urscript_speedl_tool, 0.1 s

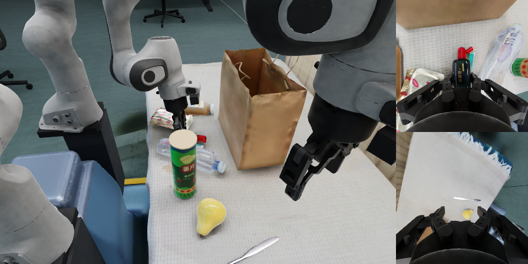R 176 318 256, -1 100 -1, -82 -1 -57, 85. L -49 606 681, 17 97 -16, -3 -16 -99, 44. Camera 636, 0 65 76, 100 0 0

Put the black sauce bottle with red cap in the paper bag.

speedl(in_tool([0.000, 0.000, 0.000, 0.00, 0.00, 0.00]), a=5) # right
rq_move(0) # right
speedl(in_tool([-0.001, -0.004, -0.001, 0.07, 0.00, 0.02]), a=5) # left
rq_move(244) # left
